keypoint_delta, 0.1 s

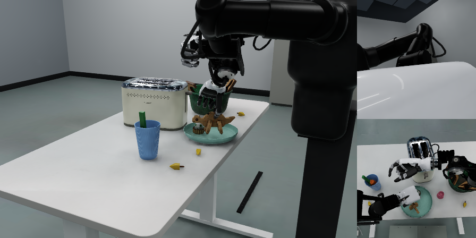R 69 121 1092, 18 -27 -95, -93 26 -25, 33, tips -45 121 184, -47 174 203, -49 123 148, -68 130 137, -88 137 128. L 130 363 1136, 18 98 0, -6 2 100, 10, tips 37 118 189, 39 166 199, 43 125 148, 65 130 141, 85 134 133. Camera 403, 0 31 95, 100 0 0

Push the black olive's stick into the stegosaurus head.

R500500500506498502494502499t500501500i500500500 L499510500503500491501501511t500500500i500500500
